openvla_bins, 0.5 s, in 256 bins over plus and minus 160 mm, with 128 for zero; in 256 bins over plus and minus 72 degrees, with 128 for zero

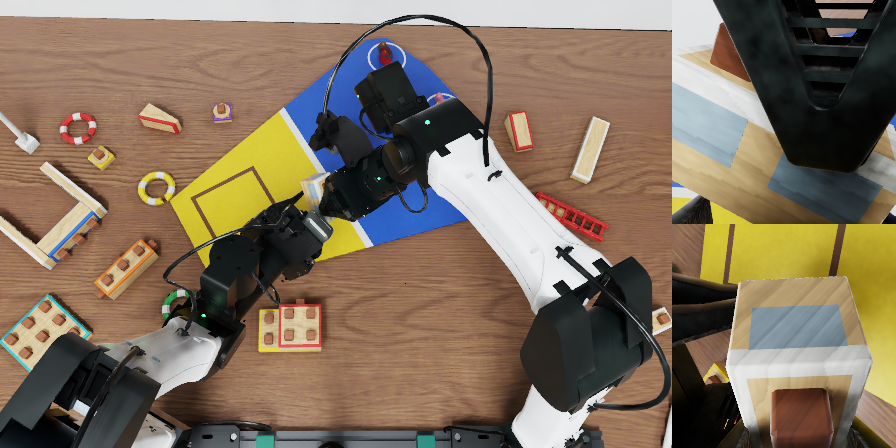R -3 -28 791, -56 32 77, 64 -42 64, 31. L -37 -20 820, 55 -65 52, 68 71 17, 49. Camera 893, 3 -36 -93

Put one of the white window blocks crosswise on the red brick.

126 126 125 123 127 136 0 151 139 127 127 131 137 122
